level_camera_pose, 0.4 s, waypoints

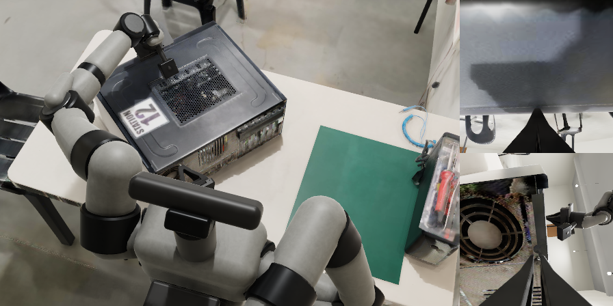R -111 1080 599, -54 0 84, 9 -99 7, 6. L -224 1057 961, -25 90 35, -82 0 -57, 0. Camera 1242, 0 86 51, 100 0 0
R472770400446500584509401507006 L444764490475590535418500443000

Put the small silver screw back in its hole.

R471769400446500584510401507001 L444765490475591534417498444000
